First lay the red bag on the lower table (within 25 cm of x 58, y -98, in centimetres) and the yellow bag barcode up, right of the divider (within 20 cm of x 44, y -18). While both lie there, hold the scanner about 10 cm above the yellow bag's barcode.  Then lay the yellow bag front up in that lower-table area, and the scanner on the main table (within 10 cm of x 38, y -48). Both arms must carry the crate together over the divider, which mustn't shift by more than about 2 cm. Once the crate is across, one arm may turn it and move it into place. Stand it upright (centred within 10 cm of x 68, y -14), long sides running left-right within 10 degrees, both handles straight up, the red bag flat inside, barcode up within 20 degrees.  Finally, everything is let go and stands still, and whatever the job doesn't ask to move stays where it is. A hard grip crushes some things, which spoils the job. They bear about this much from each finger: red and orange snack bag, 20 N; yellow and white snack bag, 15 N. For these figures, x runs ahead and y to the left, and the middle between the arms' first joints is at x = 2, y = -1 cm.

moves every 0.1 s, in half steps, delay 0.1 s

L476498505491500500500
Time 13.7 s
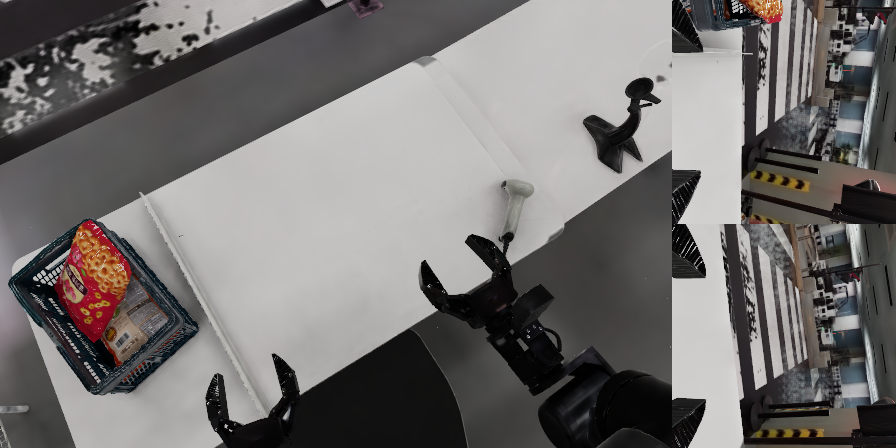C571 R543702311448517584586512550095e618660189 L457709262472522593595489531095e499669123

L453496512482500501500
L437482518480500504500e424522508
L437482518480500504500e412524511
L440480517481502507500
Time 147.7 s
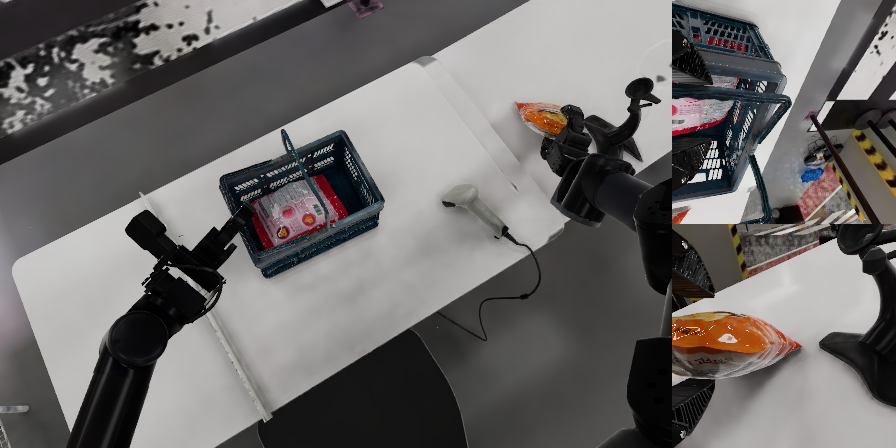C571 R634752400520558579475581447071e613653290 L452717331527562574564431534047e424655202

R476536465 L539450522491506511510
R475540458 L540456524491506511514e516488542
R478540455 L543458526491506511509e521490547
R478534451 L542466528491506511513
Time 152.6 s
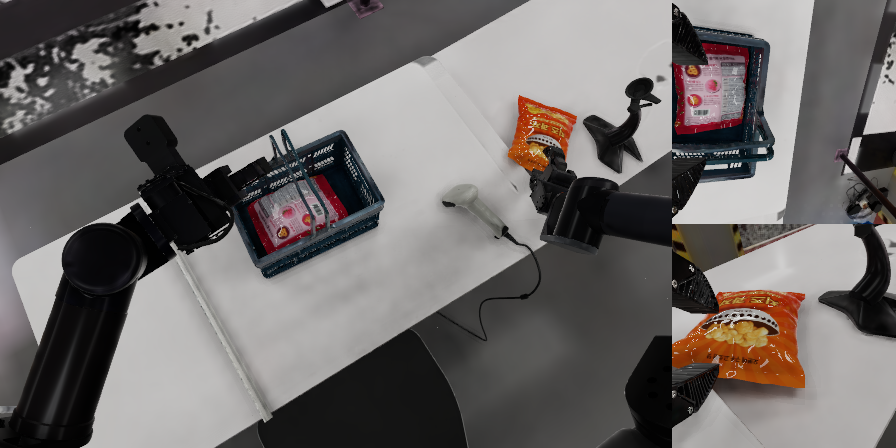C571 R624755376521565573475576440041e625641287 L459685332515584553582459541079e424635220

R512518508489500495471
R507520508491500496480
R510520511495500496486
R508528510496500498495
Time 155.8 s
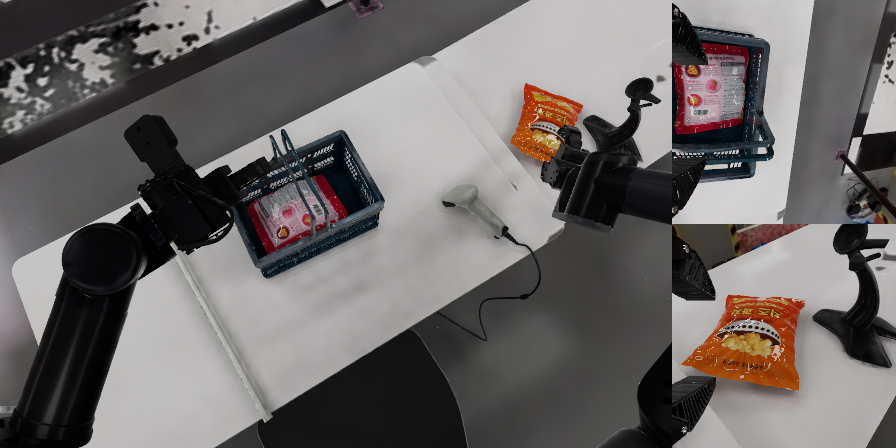C571 R626742378523570568477572434066e630631287 L459685332515584553582459541079e424635220

hold
hold
hold
hold
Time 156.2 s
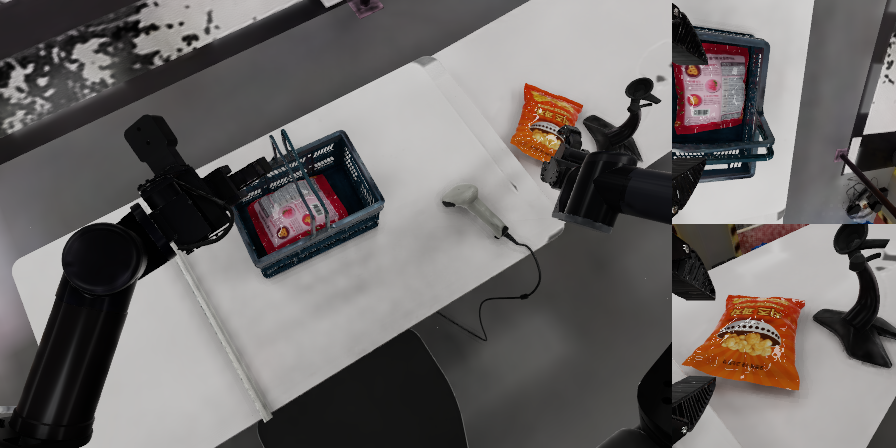C571 R625742378523570568477572434066e630631287 L459685332515584553582459541079e424635220

hold
hold
hold
hold
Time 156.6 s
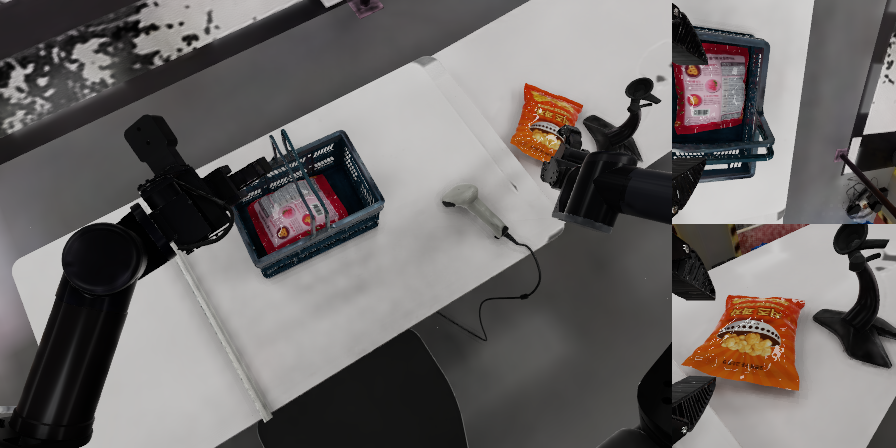C571 R626742378523570568477572434066e630631287 L459685332515584553582459541079e424635220

done
